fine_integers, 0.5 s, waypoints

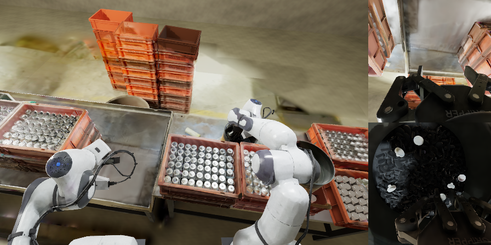R 633 -333 91, -10 19 -98, -45 87 21, 26. L 348 359 362, 49 0 -87, 1 100 1, 88. Camera -42 33 1126, 62 -3 -78, -2 -100 3
63274,-33315,9108,7253,-29899,-3188,2557,34758,35903,36163,98,26326,70,8777

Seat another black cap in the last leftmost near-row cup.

63593,-33315,9175,7122,-29925,-3188,2513,34756,35902,36166,98,26326,70,8774
